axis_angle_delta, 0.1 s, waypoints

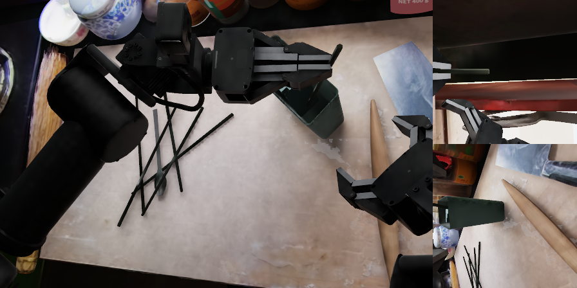R 281 -156 174, 54 54 -64, -71 70 -1, 81. L 368 -100 236, 1 -98 -17, -100 0 -6, 5. Camera 144 -195 735, 23 39 -89, 9 -92 -37

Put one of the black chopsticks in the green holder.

right position: 0.0 0.0 0.1; rotation: 0.56 -0.48 -0.68 0.7; gripper: 8.2
left position: 0.1 0.4 -2.8; rotation: -0.82 0.57 -0.05 1.6; gripper: 0.0
